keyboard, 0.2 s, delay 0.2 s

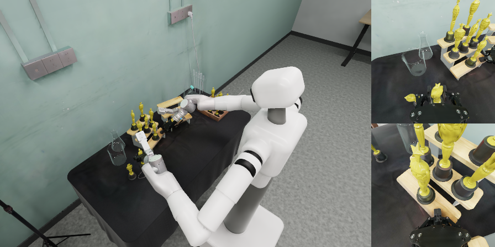R -152 1044 1004, -68 70 -22, -31 0 95, 0. L -241 948 744, -48 55 68, 82 1 57, 28. Camera 1115, 0 69 72, 100 0 0

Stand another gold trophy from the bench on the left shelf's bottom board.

L> d9 r5 w47 e3 x28
